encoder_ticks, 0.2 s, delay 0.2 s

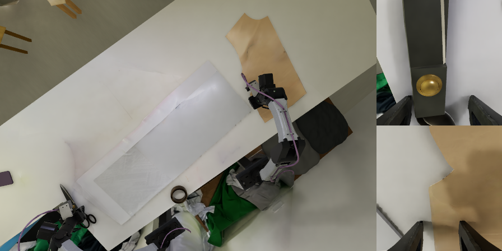R joints -29 133 102 -68 4 -24, 345 -514 16, -18 1 -98, -8 -100 0, 32. L joints 37 141 115 -62 5 46, 393 590 14, 9 -5 -99, -16 -99 3, 52. Camera 651 -161 1159, -18 1 -98, -55 -83 9
1723,3561,3204,1275,2097,1780,32,2471,3647,3359,1341,2107,2577,52

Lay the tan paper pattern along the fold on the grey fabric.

1723,3564,3202,1278,2095,1779,32,2472,3654,3362,1367,2109,2577,52
